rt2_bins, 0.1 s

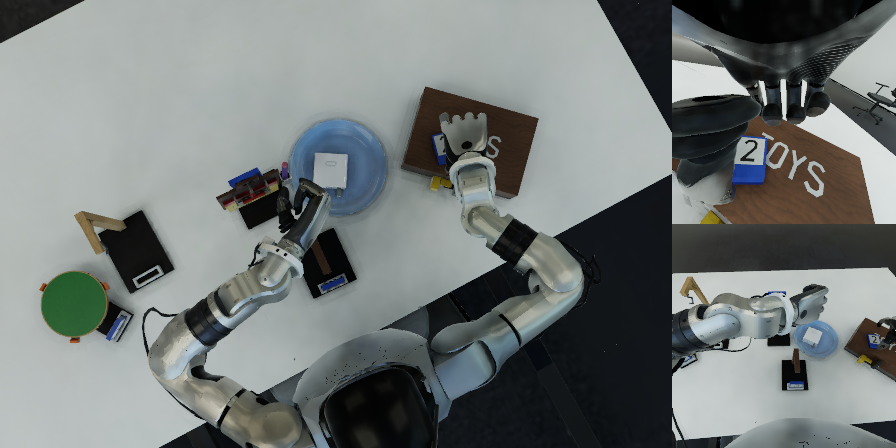R 301 -293 102, 0 0 -100, -94 35 0, 76, tips -14 -48 139, -17 -140 133, 5 -76 88, 19 -80 86, 30 -85 75. L 330 -17 219, 87 10 -48, 5 -99 -11, 20, tips -1 79 134, -3 113 133, 7 79 84, 22 81 85, 36 82 77. Camera 183 -22 1339, 6 -3 -100, -40 -92 0

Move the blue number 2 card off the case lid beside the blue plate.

0 128 128 123 128 128 127 15 128 128 128 128 128 128 128 128 128 128 128 128 128 128 128 128 128 128 128 128 128 182 128 128 128 128 128 128 128 128 128 128 128 128 128 128 128
